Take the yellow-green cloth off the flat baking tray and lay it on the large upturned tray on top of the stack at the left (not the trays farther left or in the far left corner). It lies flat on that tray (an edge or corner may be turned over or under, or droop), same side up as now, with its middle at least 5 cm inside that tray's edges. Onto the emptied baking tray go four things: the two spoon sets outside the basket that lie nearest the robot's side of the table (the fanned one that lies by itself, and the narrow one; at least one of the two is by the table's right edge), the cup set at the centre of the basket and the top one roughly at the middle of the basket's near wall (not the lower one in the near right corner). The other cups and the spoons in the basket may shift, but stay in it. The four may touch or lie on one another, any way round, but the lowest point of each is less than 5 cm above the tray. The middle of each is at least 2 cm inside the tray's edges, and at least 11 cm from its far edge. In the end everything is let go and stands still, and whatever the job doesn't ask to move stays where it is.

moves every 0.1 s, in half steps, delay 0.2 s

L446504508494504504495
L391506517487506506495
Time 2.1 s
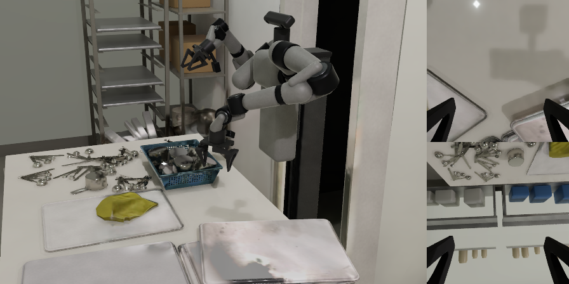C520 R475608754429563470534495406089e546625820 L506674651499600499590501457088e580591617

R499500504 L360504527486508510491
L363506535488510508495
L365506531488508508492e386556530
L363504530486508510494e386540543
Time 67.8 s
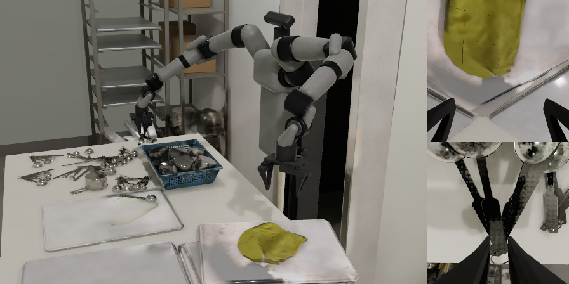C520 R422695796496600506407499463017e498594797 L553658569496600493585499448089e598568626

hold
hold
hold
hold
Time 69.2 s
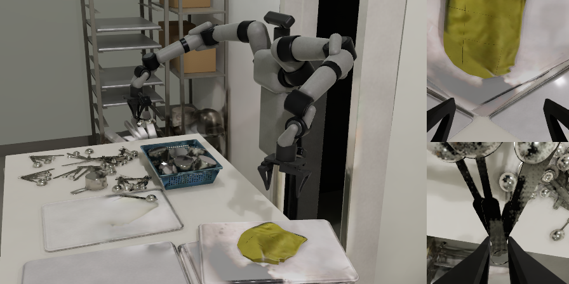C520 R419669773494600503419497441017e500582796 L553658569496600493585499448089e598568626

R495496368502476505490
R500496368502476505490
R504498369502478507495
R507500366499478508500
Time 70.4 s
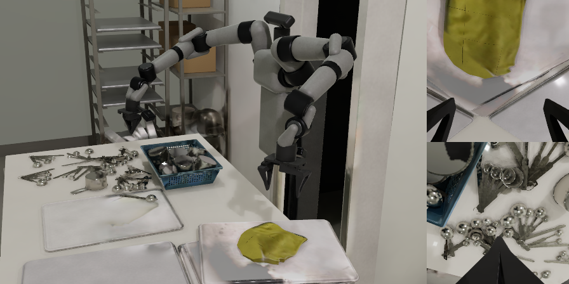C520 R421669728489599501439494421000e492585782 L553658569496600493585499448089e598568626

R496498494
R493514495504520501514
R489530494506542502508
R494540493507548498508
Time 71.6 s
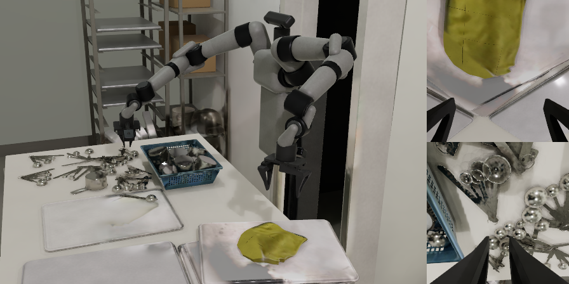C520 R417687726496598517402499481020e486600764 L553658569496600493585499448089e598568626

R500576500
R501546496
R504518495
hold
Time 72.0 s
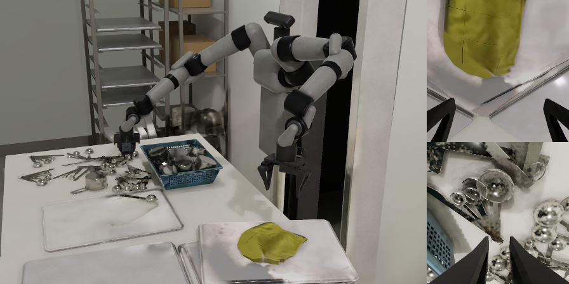C520 R418699727498598518401501485020e486606760 L553658569496600493585499448089e598568626

R494494500
R494496500
R494496500
R496498499
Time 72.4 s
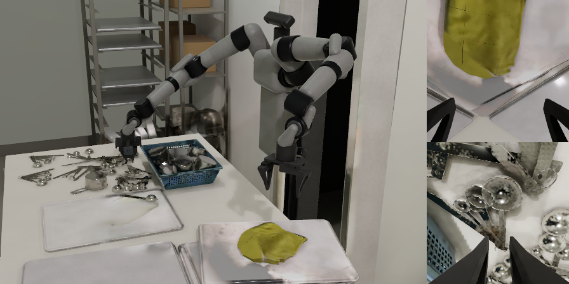C520 R418699727498598518401501485020e486607759 L553658569496600493585499448089e598568626

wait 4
R498512499
R496524499504498501500
R499532497504498500495
R508540495505498498495
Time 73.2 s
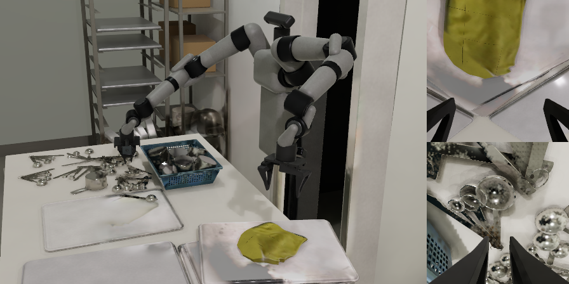C520 R416699727495598519401498484020e486608758 L553658569496600493585499448089e598568626

R508526496
R505512498
hold
hold
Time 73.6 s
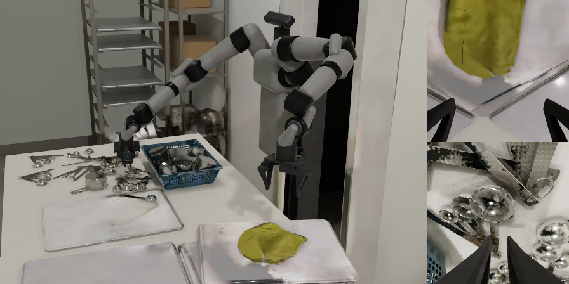C520 R416704726495598521402499483016e486611754 L553658569496600493585499448089e598568626

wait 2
R505506504
R508510507
R508516507
R507518509
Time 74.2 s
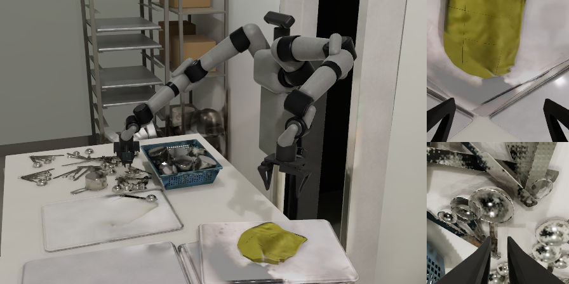C520 R416704725494598521402498482016e486611754 L553658569496600493585499448089e598568626

R506514507
R502506505
hold
hold
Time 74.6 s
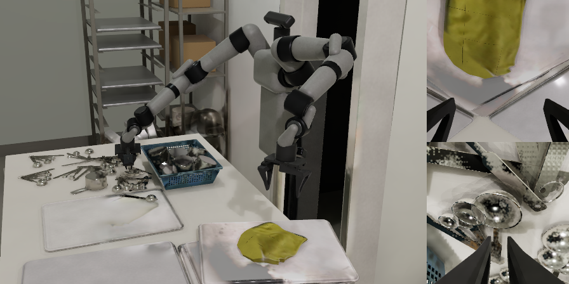C520 R417706727495598521401499483016e486612754 L553658569496600493585499448089e598568626

hold
R503502497
R503504492
R502510494
R503514497
R504514501
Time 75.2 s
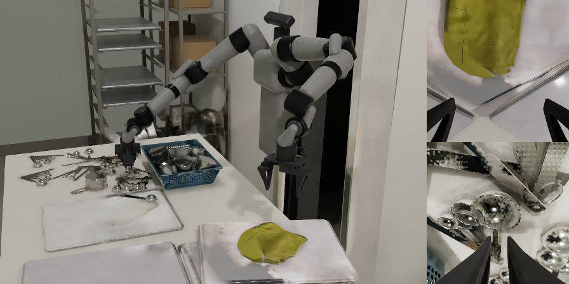C520 R417707726495598521401499483016e486613753 L553658569496600493585499448089e598568626

R502512501
R501510498
R501510498
R504506500498498499493
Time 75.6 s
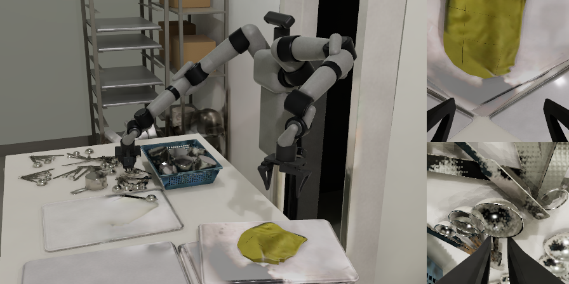C520 R417709726495598521401499483016e487614752 L553658569496600493585499448089e598568626

R504504500500500500493
R504502500501500498488
R505502504501500498493
R505504504
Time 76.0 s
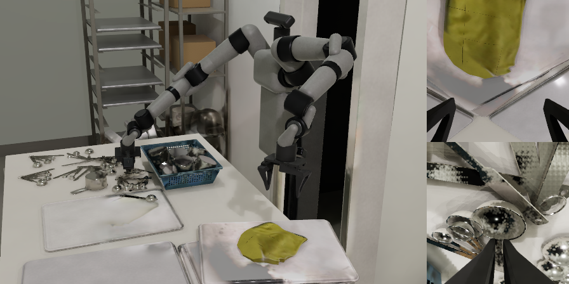C520 R417709725495598521402498482005e487614752 L553658569496600493585499448089e598568626

R504502506
R505504504
R503502503
R503502503
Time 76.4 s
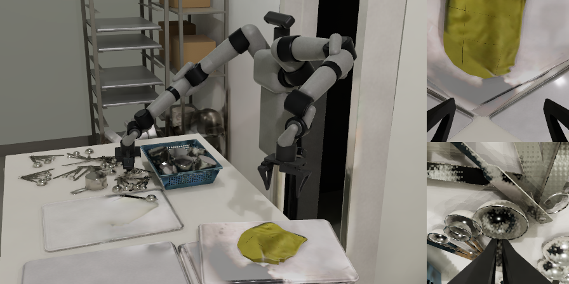C520 R417709725494598521402498482005e487614752 L553658569496600493585499448089e598568626

R504502501
R503502503
hold
hold
R499490502
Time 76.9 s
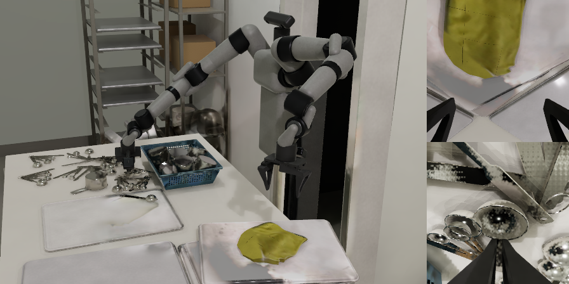C520 R417709725495598521402498482005e487614753 L553658569496600493585499448089e598568626

R499478502
R488464498
R478458496
R467448490
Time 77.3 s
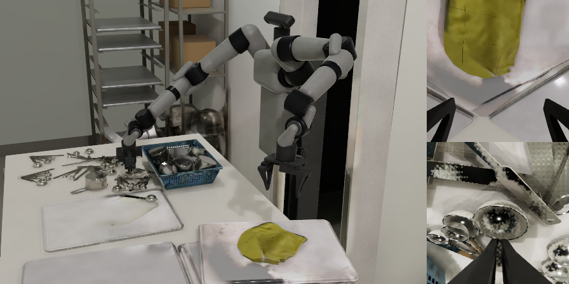C520 R419708726497598521402501482005e486612753 L553658569496600493585499448089e598568626

R466446487
R477436481
R487428478
R489422483
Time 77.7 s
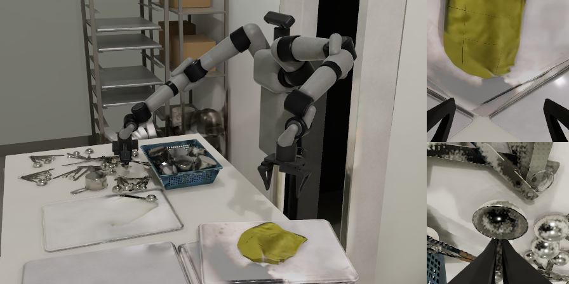C520 R415698724497598521402501482005e486608753 L553658569496600493585499448089e598568626

R488424498
R490450505
R490472505
R492486504
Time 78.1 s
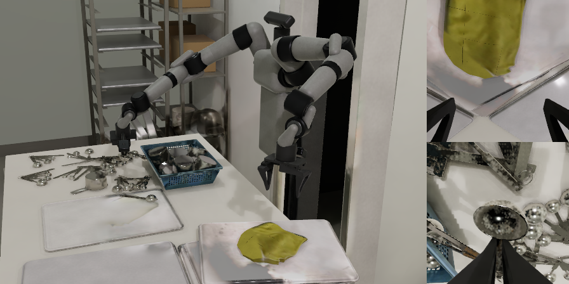C520 R414689722497598521402500481005e485603755 L553658569496600493585499448089e598568626

R495490502
R495490502
R495490502
R496490500
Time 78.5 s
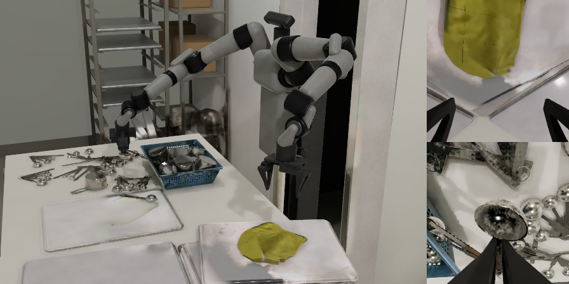C520 R414688723496598521402500482005e485602755 L553658569496600493585499448089e598568626

R496492500
R498496499
hold
hold
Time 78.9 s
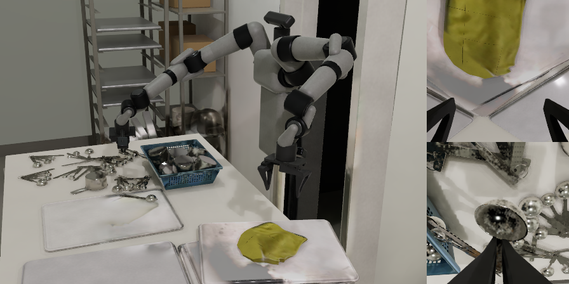C520 R414687723496598521402500482005e485602756 L553658569496600493585499448089e598568626

R497498497500478500496
R495496496502458501496
R490496498501448503496
R489496500501446503496
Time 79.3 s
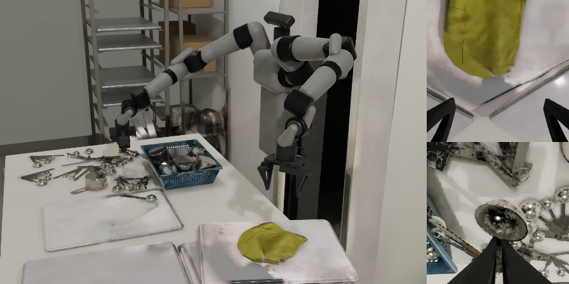C520 R414687722494598520405501469005e485601758 L553658569496600493585499448089e598568626

R492498499501446503496
R493498495501448503496
R501490475500448504496
R508484456502448505496
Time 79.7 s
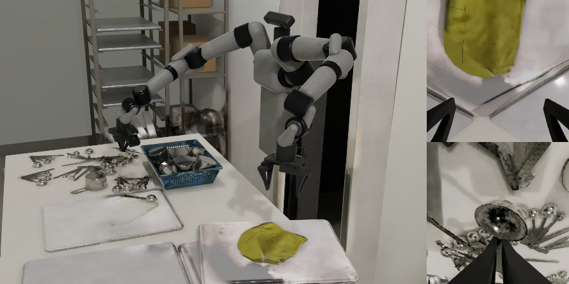C520 R413686721485597517426500433005e486598763 L553658569496600493585499448089e598568626

R515478435500446504496
R518474428500446506496
R523476421500444506496
R527480416500444504496
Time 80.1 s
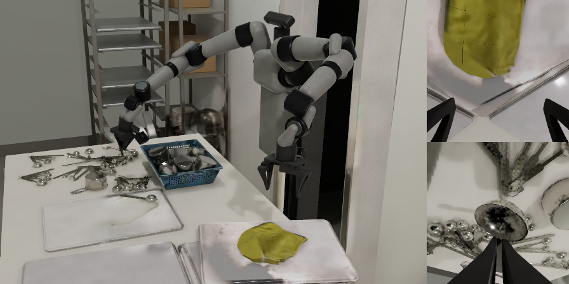C520 R415681712476596512454500411005e486595763 L553658569496600493585499448089e598568626

R531484411500444504496
R537488407500444506496
R545492397500446506496
R550496388497450508496
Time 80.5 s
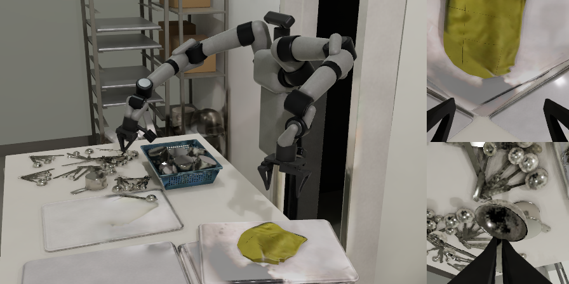C520 R419677698470595504486500401005e486593759 L553658569496600493585499448089e598568626

R555500380495450507496
R559506381497450508496
R560508384498452506496
R559512387498452506496
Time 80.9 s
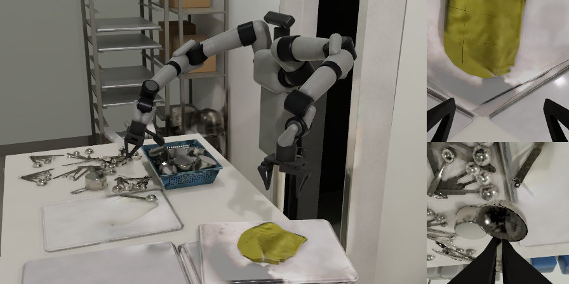C520 R428676676464593492519499402005e486594750 L553658569496600493585499448089e598568626

R553522398498450506496
R553530404498450506496
R547552424497470501496
R542566439497490497496
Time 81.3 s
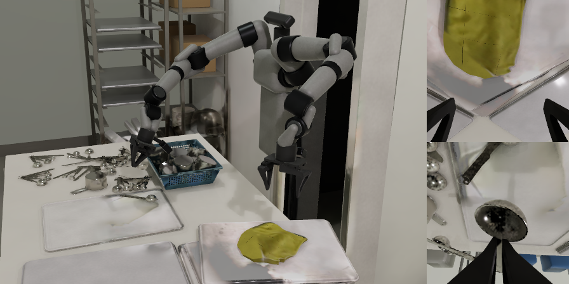C520 R435679657462590479551502414005e489597739 L553658569496600493585499448089e598568626

R531584462
R522588474
R516572485
R518556485
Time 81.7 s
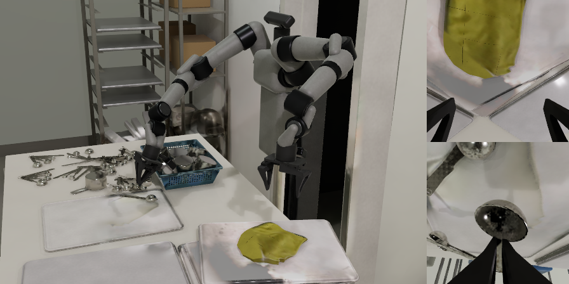C520 R439693651462590478554502416005e492605729 L553658569496600493585499448089e598568626

R517540483
R513532483
R514534486
R519540490
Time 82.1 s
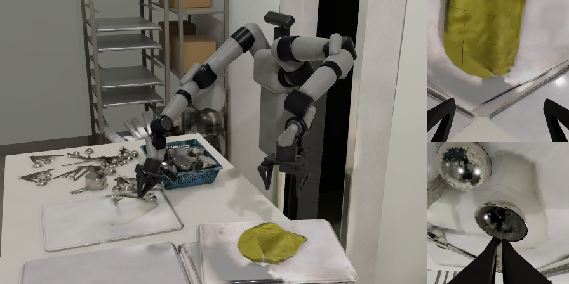C520 R438702650461589478554502416005e495611723 L553658569496600493585499448089e598568626

R522532493498498495496
R521520495
R515510495
R515510495
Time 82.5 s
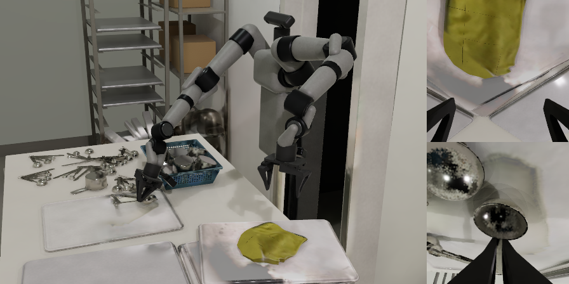C520 R439705649461589477554502416005e497612720 L553658569496600493585499448089e598568626

R515510495
R514508497
R511506498
R507504498
